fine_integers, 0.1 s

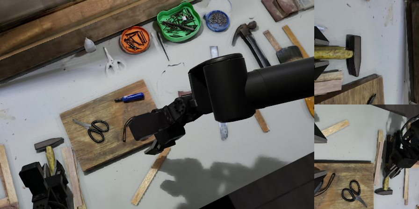R 336 -19 163, 1 57 -82, 100 -2 0, 45. L 413 258 24, 71 -9 -70, -14 -99 -1, 25. Camera 204 15 968, 25 -13 -96, -45 -89 0
33564,-1938,16263,-18920,-18547,-5919,4475,41328,25812,2353,28490,-2003,11949,2533

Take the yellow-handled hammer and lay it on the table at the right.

33443,-2154,16381,-18803,-18697,-5924,4380,41328,25822,2353,28490,-2007,11944,720
